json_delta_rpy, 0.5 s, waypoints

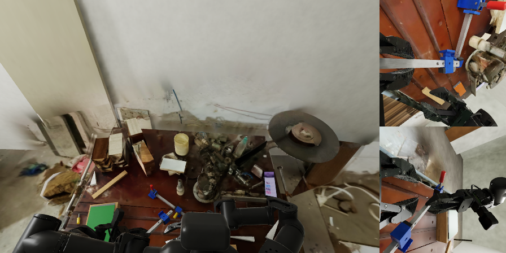R 152 162 124, -30 88 -37, 95 30 -6, 34. L 172 263 86, 27 -75 -61, -57 -63 52, 20. Camera -92 34 1226, 68 4 -74, 7 -100 1

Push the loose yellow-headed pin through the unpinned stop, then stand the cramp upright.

{"right": {"position": {"x": 23.3, "y": 20.3, "z": -13.7}, "rotation": {"roll": 5.4, "pitch": -32.9, "yaw": 7.2}, "grip": 0.35}, "left": {"position": {"x": -0.1, "y": 0.0, "z": 0.0}, "rotation": {"roll": 0.0, "pitch": 0.0, "yaw": 0.1}, "grip": 0.00}}
